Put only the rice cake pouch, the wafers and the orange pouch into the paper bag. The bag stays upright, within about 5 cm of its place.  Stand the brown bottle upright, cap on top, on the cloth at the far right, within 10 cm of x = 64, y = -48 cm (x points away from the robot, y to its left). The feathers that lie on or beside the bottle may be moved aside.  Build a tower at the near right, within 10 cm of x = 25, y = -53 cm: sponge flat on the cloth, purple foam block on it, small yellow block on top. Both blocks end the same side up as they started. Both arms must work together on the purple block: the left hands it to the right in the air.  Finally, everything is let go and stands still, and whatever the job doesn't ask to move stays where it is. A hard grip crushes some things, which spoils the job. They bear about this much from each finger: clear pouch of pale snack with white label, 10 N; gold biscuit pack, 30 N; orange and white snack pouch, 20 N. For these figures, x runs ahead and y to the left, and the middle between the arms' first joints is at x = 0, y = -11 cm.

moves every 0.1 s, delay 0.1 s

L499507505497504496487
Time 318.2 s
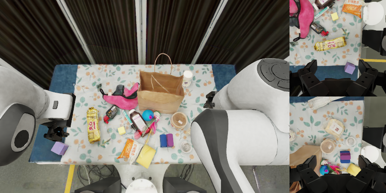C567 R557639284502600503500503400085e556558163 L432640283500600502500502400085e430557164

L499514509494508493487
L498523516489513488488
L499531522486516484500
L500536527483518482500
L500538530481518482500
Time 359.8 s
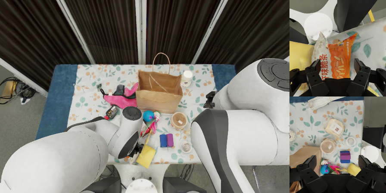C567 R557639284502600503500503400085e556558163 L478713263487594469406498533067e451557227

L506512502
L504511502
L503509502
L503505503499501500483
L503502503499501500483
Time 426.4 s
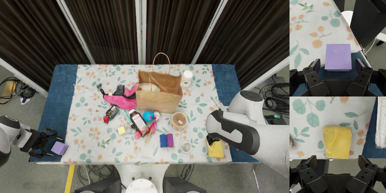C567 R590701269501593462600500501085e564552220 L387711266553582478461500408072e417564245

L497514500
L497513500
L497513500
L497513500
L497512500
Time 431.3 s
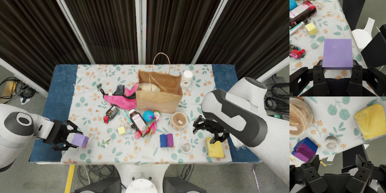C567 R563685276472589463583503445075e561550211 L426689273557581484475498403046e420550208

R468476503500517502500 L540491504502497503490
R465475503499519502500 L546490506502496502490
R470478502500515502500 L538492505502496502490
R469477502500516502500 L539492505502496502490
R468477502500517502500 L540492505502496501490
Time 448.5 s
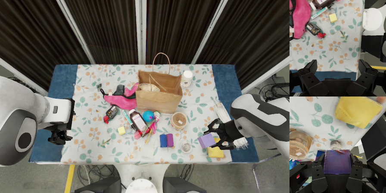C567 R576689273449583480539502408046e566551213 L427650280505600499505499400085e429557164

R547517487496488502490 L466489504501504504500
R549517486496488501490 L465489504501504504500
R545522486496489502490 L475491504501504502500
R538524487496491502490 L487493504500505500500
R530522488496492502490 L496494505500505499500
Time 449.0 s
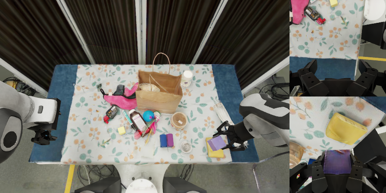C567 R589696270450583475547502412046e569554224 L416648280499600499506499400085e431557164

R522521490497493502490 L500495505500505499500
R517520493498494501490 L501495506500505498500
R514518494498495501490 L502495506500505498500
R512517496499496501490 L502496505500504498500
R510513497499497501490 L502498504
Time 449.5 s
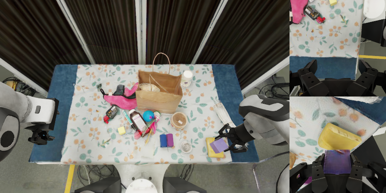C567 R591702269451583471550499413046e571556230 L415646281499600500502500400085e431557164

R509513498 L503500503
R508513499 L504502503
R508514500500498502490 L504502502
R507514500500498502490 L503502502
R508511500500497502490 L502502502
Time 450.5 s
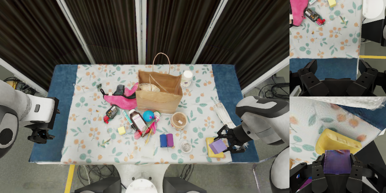C567 R592706268451583471550499414046e572559235 L416647281500600499501499400085e430557165

R507504499
R505503499
R502502500
hold
R498498500
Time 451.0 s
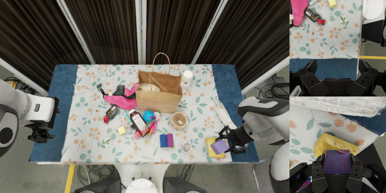C567 R594707268451582471551500414046e573559236 L416646281500600499501499400085e430556166

R498497500
R498497500
R498497500
R499498500
R499498500
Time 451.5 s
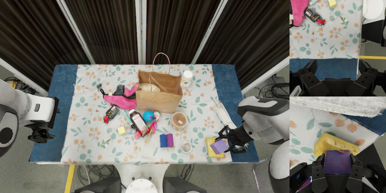C567 R594707268451582471551500414046e573560236 L416646281500600499501499400085e430556166

R499498500
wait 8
R499498500500500500539
R499499500500500500539
R499499499500500500539
R500500499500500499527
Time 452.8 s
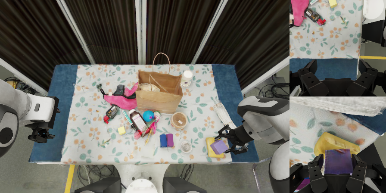C567 R594707269450582471551500414070e573559236 L416646282500600499501499400085e430556166

R500500499499500499515
hold
hold
hold
hold
hold
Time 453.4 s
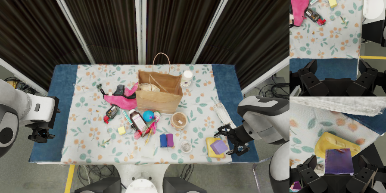C567 R593707269450582471551500414085e573559236 L416646282500600499501499400085e430556166

R500501498
R501501498
R501501498
R501500498
R501500498
R502500498
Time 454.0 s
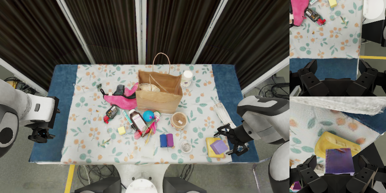C567 R593707268451582470551499414085e573559236 L416647281500600499501499400085e431556165

R501500499
hold
hold
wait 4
R506484503503496499500
R512468506504492499500
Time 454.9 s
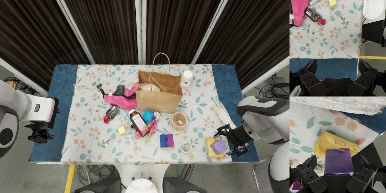C567 R594706268452582469552499415085e572558234 L416646281500600499501499400085e431557165

R510449507507488498469
R505436506508486499469
R482435503508485499471
R460440498508486499487
R446460496507488500500
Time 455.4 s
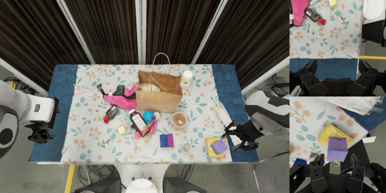C567 R595688270460586469566504425054e568553219 L416646281500600499501499400085e431557165

R441476496506489500500
R444488497504490499500
R449496499505488498500
R452500503506485497500
R455501505507484497500
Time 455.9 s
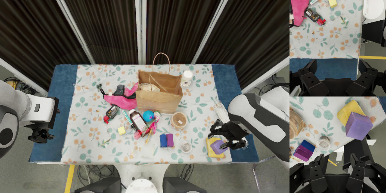C567 R572681270467589469578508438054e562549201 L416646281500600499501499400085e431557165

R454501506508485497500
R453501506508486498500
R451500506508486498500
R461499505506490499500
R459500506506491500500
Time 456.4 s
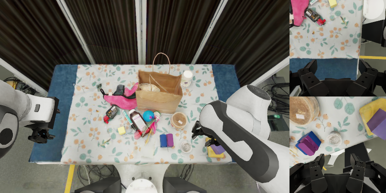C567 R557682271478593471589508456054e560549196 L416646281500600499501499400085e431557165

R456500508506492501500
R450502509506491501500
R458501507505493501500
R456502506505492501500
R455502507505492501500
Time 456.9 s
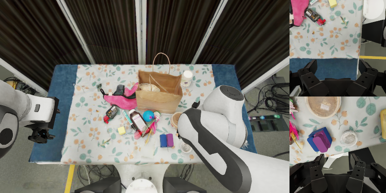C567 R544683273482595474594509467054e559549195 L416646281500600499501499400085e431557165

R450503508505491501500
R458502506504493501500
R456504506504492500500
R455506507504491500500
R449508509505489500500
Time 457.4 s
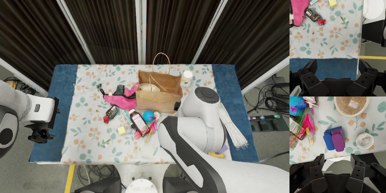C567 R528682275488597481598509481054e557549195 L416646281500600499501499400085e431557165

R457509507503491501500
R455511508502491500500
R453513510502490500500
R447514513503488500500
R455513512502490500500
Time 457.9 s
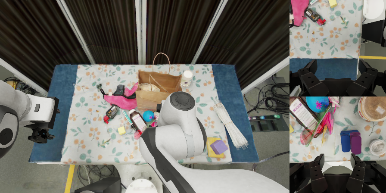C567 R514683276492599488600508497054e554549198 L416646281500600499501499400085e431557165

R454515512501491499500
R453516513501491499500
R449517515501490498500
R459516513500492499500
R457519513499493499500
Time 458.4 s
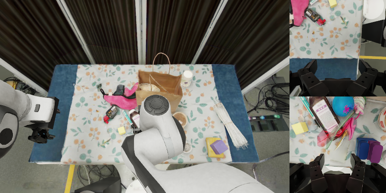C567 R501685278495600492600506508054e550549204 L416646281500600499501499400085e431557165

R456521514500493499500
R450523516500493499500
R456522513499495499500
R455526513499494499500
R456530515500492499500
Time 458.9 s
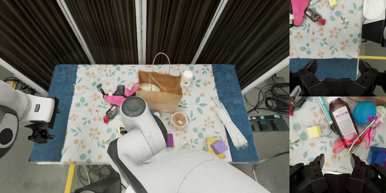C567 R487689282497600496598503518054e544551214 L416646281500600499501499400085e431557165

R456531516501491499500
R459531514500492499500
R463529513499494499500
R468526512499495499500
R472524511499496500500
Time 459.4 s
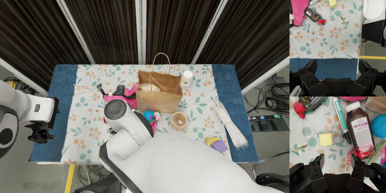C567 R477695285499600499596501527054e538554223 L416646281500600499501499400085e431557165

R476521510499497500500
R480519509499497500500
R482518508
R483518508499498499500
R484518508
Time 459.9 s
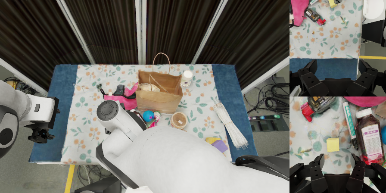C567 R471698286500600501595500531054e535557228 L416646281500600499501499400085e431557165

R484518508499498500500
R487517508
R490516507
R492514507
R493513506
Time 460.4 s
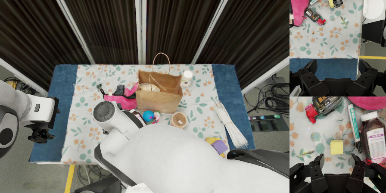C567 R469699287500600501595500533054e533558230 L416646281500600499501499400085e431557165

R493512506
R493513506
R494512505
R496511503
R498507502
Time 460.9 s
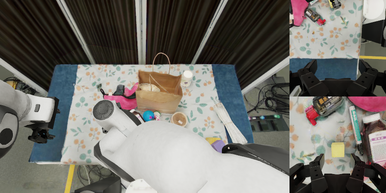C567 R468702288500600500595500532054e532559232 L416646281500600499501499400085e431557165

R499502500
R500498500
R501496499
R502496499
R502496498
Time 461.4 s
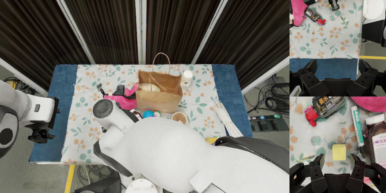C567 R467703288500600500595500532054e531561234 L416646281500600499501499400085e431557165

R502496498
R502496498
R502496499
R502496499
R503497498
R503498498
R503499497
R503500497
R502500498
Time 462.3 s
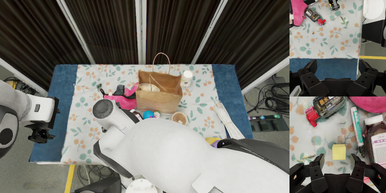C567 R467702288500600500595500532054e531560233 L416646281500600499501499400085e431557165

hold
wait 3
R500510501
R500519501500499500500
R500522501
R499526502
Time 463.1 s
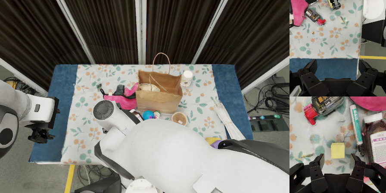C567 R469704287500600500594500534054e531561234 L416646281500600499501499400085e431557165

R497528503
R496527503
R495525503
R494522504
R494520504
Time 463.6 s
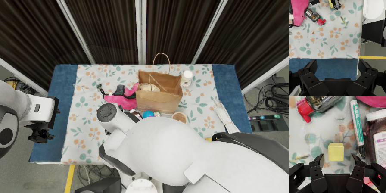C567 R470710287500600500594500534054e529563236 L416646281500600499501499400085e431557165

R493520505
R493520505
R493519505
R493517506
R493514506
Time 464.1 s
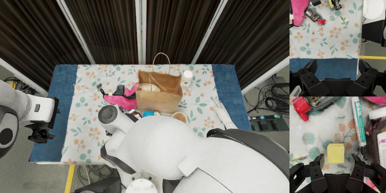C567 R470712287500600500594500534054e528564238 L416646281500600499501499400085e431557165

R493512507
R492511507
R492511507
R493510506
R495509504
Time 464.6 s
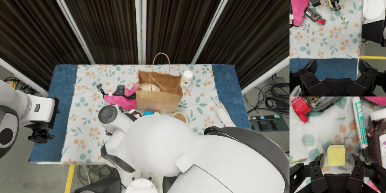C567 R469714288500600500594500534054e527565239 L416647281500600499501499400085e431557165

R497505502
R499501501500500500471
R500498500500500500471
R501496500500500500473
R501496499500500499488
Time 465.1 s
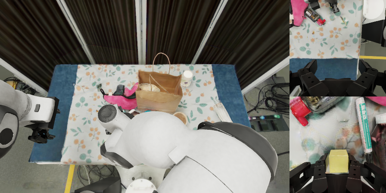C567 R467716289500600500594500533029e526567241 L416647281500600499501499400085e431557165

R502497499
R502497498
R502497498
R503497499
R503497499
R503497499
R502497499
R502497499
